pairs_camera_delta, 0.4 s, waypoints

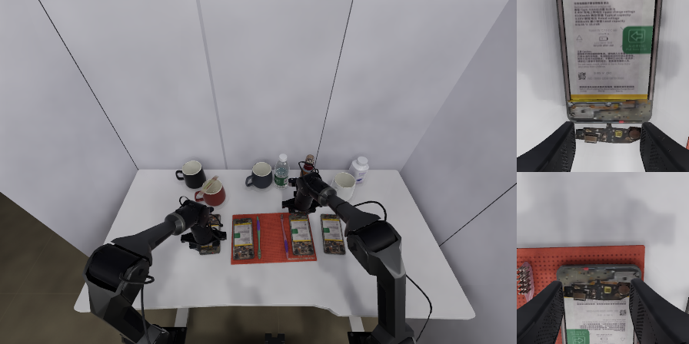R 156 151 934, 0 55 83, 100 -1 0, 46. L -176 260 853, 0 67 74, 100 -6 5, 47. Camera 853, -2 -66 -75

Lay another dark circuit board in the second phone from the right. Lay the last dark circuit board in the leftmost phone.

R: position x=+1 y=+18 z=+16 rotation rx=+0.0 ry=+0.7 rz=+0.8 grip=-5 | L: position x=+2 y=+14 z=+20 rotation rx=+1.0 ry=+0.2 rz=-0.7 grip=-4
